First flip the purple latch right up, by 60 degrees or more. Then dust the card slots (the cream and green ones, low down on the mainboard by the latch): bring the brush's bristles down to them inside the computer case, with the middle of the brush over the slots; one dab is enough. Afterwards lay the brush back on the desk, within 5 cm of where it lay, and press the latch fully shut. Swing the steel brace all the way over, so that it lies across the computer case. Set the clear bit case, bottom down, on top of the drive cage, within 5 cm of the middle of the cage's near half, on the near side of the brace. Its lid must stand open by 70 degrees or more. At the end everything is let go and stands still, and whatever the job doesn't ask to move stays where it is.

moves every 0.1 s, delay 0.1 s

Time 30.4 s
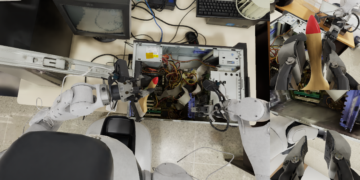C582 R568691252450587502587550496027e595619175 L517644274598503521520461410025e399692238

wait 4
L505504500e502501499
L516519500503503503490e507501500
L529540499507506507490e512500501
L540560495509509511490e516500502
L545576486511513514490e520499502
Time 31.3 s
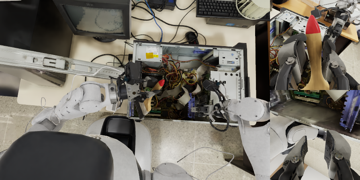C582 R568691252450587502587550496027e595619175 L526655273599508515516469406025e402692238

L542585477511517515490e521499502
L535589471510518516490e520498501
L525583469509517515490e518498501
L514567472507515512490e514498501
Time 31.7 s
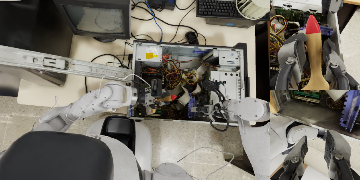C582 R568691252450587502587550496027e595619175 L541689263596527493497487401025e410692238

L506542483505509508490e508499501
L502516495502503503490e504499501
L501502499
hold
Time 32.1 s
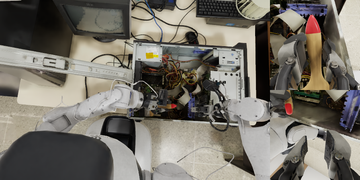C582 R568691252450587502587550496027e595619175 L544703257592537484487491401025e413692238

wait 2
L500502501
L500504501
L500505500
L500506500
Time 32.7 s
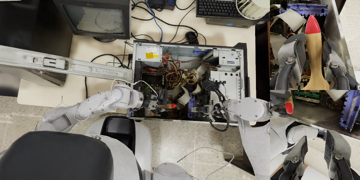C582 R568691252450587502587550496027e595619175 L544704257592536485487491401025e413692238

L500507500
L500507500
L500506499
L499506499
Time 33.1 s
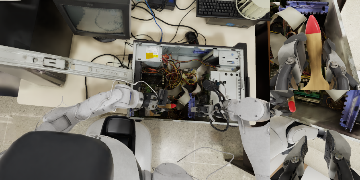C582 R568691252450587502587550496027e595619175 L544706257592536485487492401025e413692238

L499506500
L499507500
L499507500
L499507500
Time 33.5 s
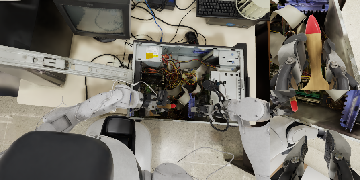C582 R568691252450587502587550496027e595619175 L545708257592536484487492401025e413692238

L499507501
L499507501
L499507500
L499508500
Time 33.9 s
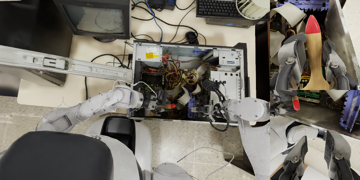C582 R568691252450587502587550496027e595619175 L545709257592536484486492401025e413692237

L500500500500500500490
L500500500
hold
hold
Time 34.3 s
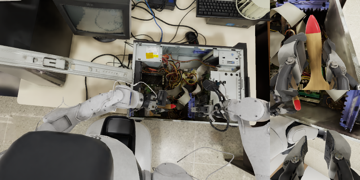C582 R568691252450587502587550496027e595619175 L545710257592535484486492401025e413692237

L500483500
L500466500
L501470501
L501488501
hold
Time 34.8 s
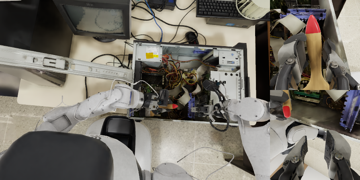C582 R568691252450587502587550496027e595619175 L545701256592535484486492401025e414692239

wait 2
L498493504499498498490e497501500
L494473511497495494490e492502499
L486448520494491489490e485503498
L476428526492487485490e479504496
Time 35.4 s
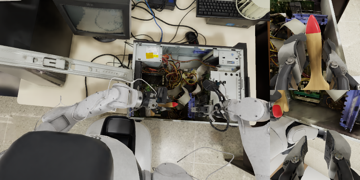C582 R568691252450587502587550496027e595619175 L543693259595530488491489401025e412692238

L465418527491486482490e475504495
L456415522492487482490e473503494
L452421517494489484490e474502494
L454432508495491486490e477501495
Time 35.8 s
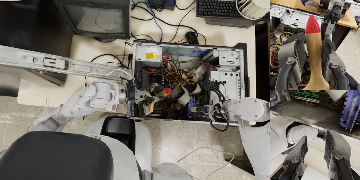C582 R568691252450587502587550496027e595619175 L529661269600505504505476403025e403693237

L463449503496494490490e482500495
L477469499499497494490e489500497
L490488500e495500498
L497498500
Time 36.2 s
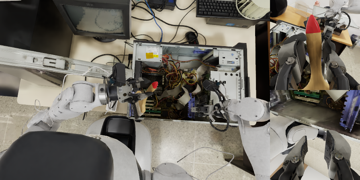C582 R568691252450587502587550496027e595619175 L516643270599493511509471405025e396693235

hold
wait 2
L497509502499499503490e496501497
L489536505497498510490e484501492
L475571508495497520490e469501485
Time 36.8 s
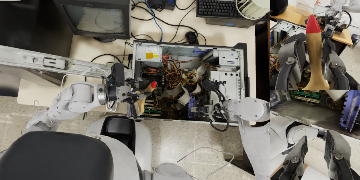C582 R568691252450587502587550496027e595619175 L515646271599497512511470405025e394693234

L458600508493496529490e456498478
L440617502491496536490e449493472
L421624490489498540490e445487469
L406618478487499541490e444480468
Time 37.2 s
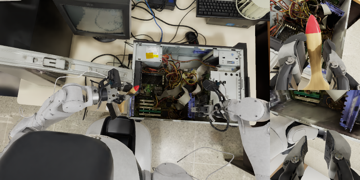C582 R568691252450587502587550496027e595619175 L495688272590541514529468410025e377691225

L396604469487500541490e448474470
L396583463487501538490e455471474
L405561463489502533490e463471480
L425539469491502526490e473475486
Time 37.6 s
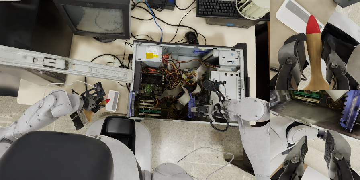C582 R568691252450587502587550496027e595619175 L449730257548588500546474415025e356681213

L454521480494501516490e485484492
L482507493498500506490e494494496
L495502499
hold
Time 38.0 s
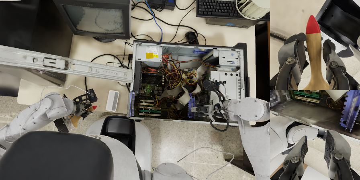C582 R568691252450587502587550496027e595619175 L438735252536593494549476416025e351676211

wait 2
L500501504501498500490e500500500
L505504514502493499490e504504501
L510508527503485498490e509510504
L515510539504479497490e515515506
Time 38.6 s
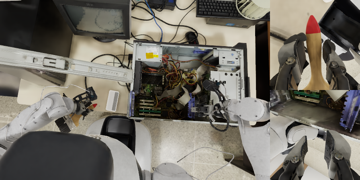C582 R568691252450587502587550496027e595619175 L439736256537593499555478420024e352677211

L516511549506475497490e519518508
L515512556508472497490e523519510
L512511558508471498490e525519511
L508509557509472499490e526518512
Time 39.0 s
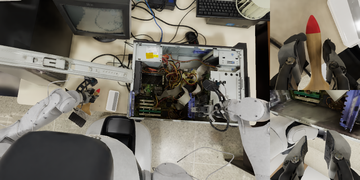C582 R568691252450587502587550496027e595619175 L444741277536590523581482445024e360684214

L505506554510473499490e526516512
L502505546509476499490e524513511
L501503537508481500490e521510510
L500501527506486501490e517507508
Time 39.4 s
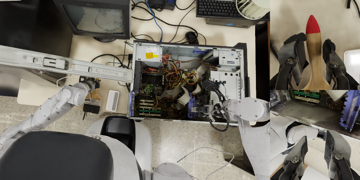C582 R568691252450587502587550496027e595619175 L444743299523585547596487477024e369690218

L501500516504492500490e511504505
L501500506502497500490e504502502
L501500501
hold
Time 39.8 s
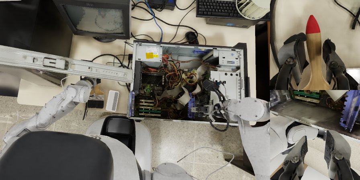C582 R568691252450587502587550496027e595619175 L444743304517583553598488487024e373692220

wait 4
L501501502
L501503503
L501503504
L501502504
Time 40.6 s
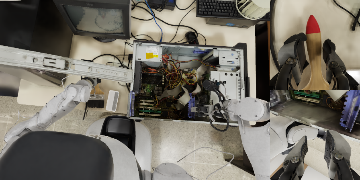C582 R568691252450587502587550496027e595619175 L444744305517583553599488487024e374692220

L501502505e510506495
L502503505e511507494
L501504503
L500503503
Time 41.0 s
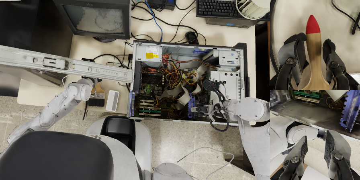C582 R568691252450587502587550496027e595619175 L445745307517583554598488487024e377694220

L500503504
L501502505
L501502505e508504498
L501502505e508505497
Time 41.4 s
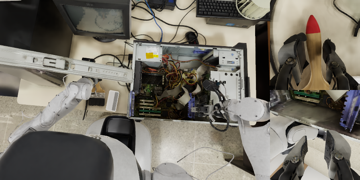C582 R568691252450587502587550496027e595619175 L445746309517583554598489487024e378694220

L500504502
L500505500
L500505500
L500505500
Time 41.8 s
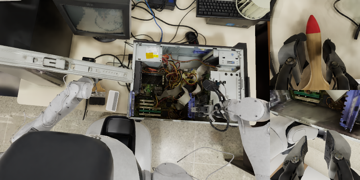C582 R568691252450587502587550496027e595619175 L445748310517583554598488487024e380695219

L500506500
L500506500
L500504499
L500502499
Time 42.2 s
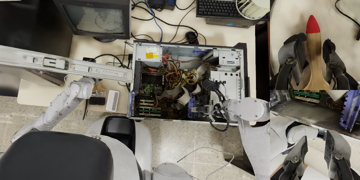C582 R568691252450587502587550496027e595619175 L445749310517583554598489487024e380695219

hold
hold
L500503500499500500508
L500505501
L500505502
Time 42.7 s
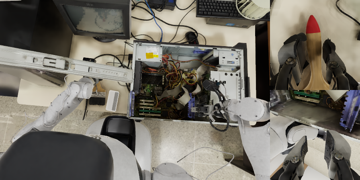C582 R568691252450587502587550496027e595619175 L445750310517583553599489487025e381696219

L501503502
L501503503
L501503503
L501504503
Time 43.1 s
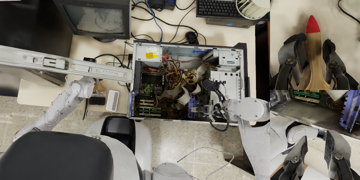C582 R568691252450587502587550496027e595619175 L445752310516583553599489487024e381696219

L501503502
L501503502
L501503503
L501504503
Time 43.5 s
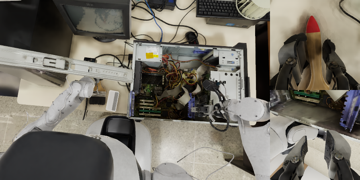C582 R568691252450587502587550496027e595619175 L445754311516583553599489487024e382696219

L500502502
L500503501
L500505500
L499507499
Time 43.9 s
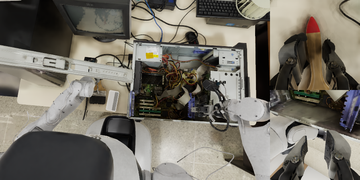C582 R568691252450587502587550496027e595619175 L446754312517583554598488487023e383696220

L500500500
L500500500500500500500
hold
hold
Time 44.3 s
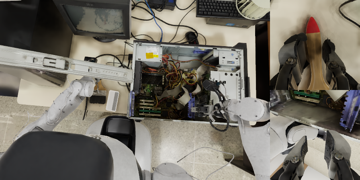C582 R568691252450587502587550496027e595619175 L446754313517582554598488487023e383696220

L500500499500500500522
L500500499500500500522
L499490495503500500514
L498480491506500499500
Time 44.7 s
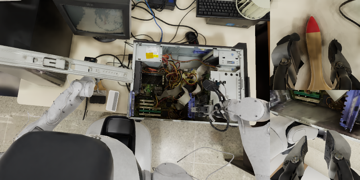C582 R568691252450587502587550496027e595619175 L446754312517582555598488487044e382696219

L498478486507499499500
L497479484507499499500
L498488490504500499500
L499496496
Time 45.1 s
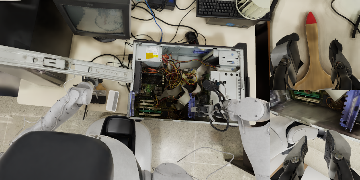C582 R568691252450587502587550496027e595619175 L445746307518577562598488487045e378696213

hold
hold
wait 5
L499508506499498501500
L499516511499496501500
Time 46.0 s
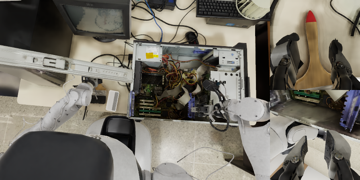C582 R568691252450587502587550496027e595619175 L445746307517577562598488487045e378696213

L501519513499496501500
L502519513498496501500
L502514508
L502509503
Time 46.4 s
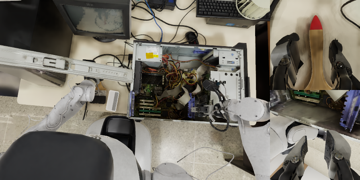C582 R568691252450587502587550496027e595619175 L445752312512578562599490493045e383697215

L501505500500500500460e507503496
L502502499499500500460e506503496
L502502499499500500469
L501502499500501500478
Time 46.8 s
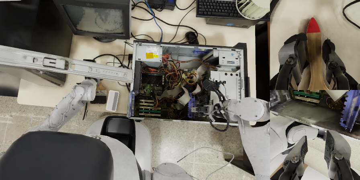C582 R568691252450587502587550496027e595619175 L445754312512578562599490494023e385698215

L501501499500501500478
L501501499499500500478
L500500499499503500490
L500498499500506500490
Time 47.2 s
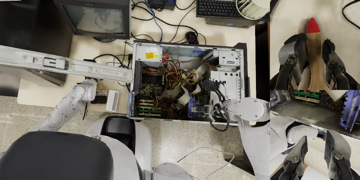C582 R568691252450587502587550496027e595619175 L445754312513578561599490492023e385698215

L500498499500507500490
L500499500500507500490
L500500501500506500490
L500501501500504500490
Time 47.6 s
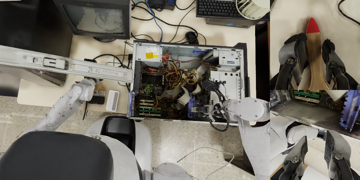C582 R568691252450587502587550496027e595619175 L445754312518578560598490483023e382697215

L500501501500502500523
L499501500500501500523
L499501500500500500519
hold
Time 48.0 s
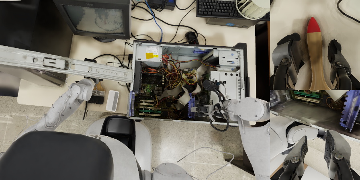C582 R568691252450587502587550496027e595619175 L445754312520578559598490480043e381697215

hold
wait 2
L499491497
L499482493
L498477489
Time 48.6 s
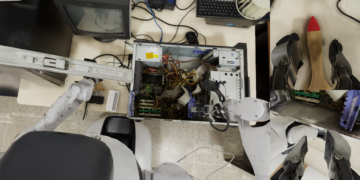C582 R568691252450587502587550496027e595619175 L445752311520578559598490481045e380696215

L498477486
L498486491
L500495498
hold
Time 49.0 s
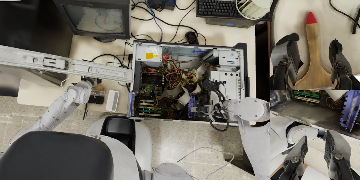C582 R568691252450587502587550496027e595619175 L445745307520578559597490480045e377695213

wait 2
L499500498e499500497
L497501494500501497500e499501488
L495502488500501494500e497502475
L490502483500500492500e497502464
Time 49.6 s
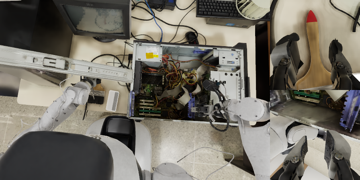C582 R568691252450587502587550496027e595619175 L444745306523577559597487479045e377696209

L485501478501500491500e496500455
L477499475502499490500e496496447
L470497472503498491500e495490443
L463494470504498492500e495485441
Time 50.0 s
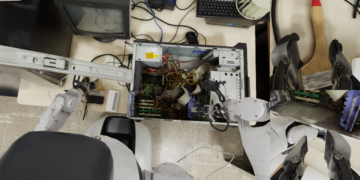C582 R568691252450587502587550496027e595619175 L437745298533572561595476478045e375694192

L460490468504499494500e496479442
L457487468505498496500e497475445
L460484469505499498500e497471450
L464485470504500499500e497471458
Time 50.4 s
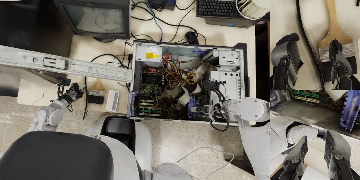C582 R568691252450587502587550496027e595619175 L421739286538564567592470476045e373686170

L471485476504500500500e498473466
L479488481503500501500e499478475
L488492488e500486485
L496496495e500494494
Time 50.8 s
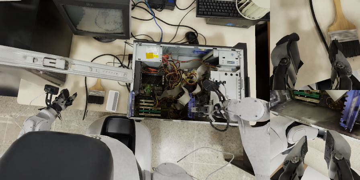C582 R568691252450587502587550496027e595619175 L411734277538561570592472474045e373677158

L500498499
hold
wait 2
L496499500e499498499
L483497499501501501500e497495497
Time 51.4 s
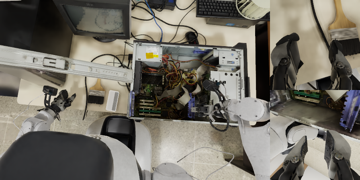C582 R568691252450587502587550496027e595619175 L410733276538560570592471474045e372675156

L465495498502502504500e493490495
L449492497503502507500e490485494
L439487496504503508500e488481493
L435479494504504508500e487479493
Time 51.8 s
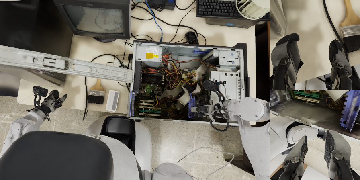C582 R568691252450587502587550496027e595619175 L396730275538559571593477470045e370671154

L434472493504504509500e487478493
L438466493505505510500e488477494
L447464493505505509500e489478495
L457465494504505508500e490481497
